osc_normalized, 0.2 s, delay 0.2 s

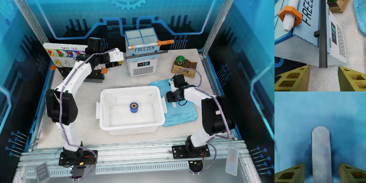R 329 -255 34, 39 5 -92, 15 -99 0, 37. L 476 61 256, 47 -73 -51, -81 -13 -57, 35. Camera -183 2 945, 53 -3 -85, -5 -100 0

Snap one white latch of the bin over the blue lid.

[0.003, -0.001, 0.002, -0.006, 0.003, 0.006, 0.78, 0.000, 0.000, 0.000, 0.000, 0.000, 0.000, 0.23]
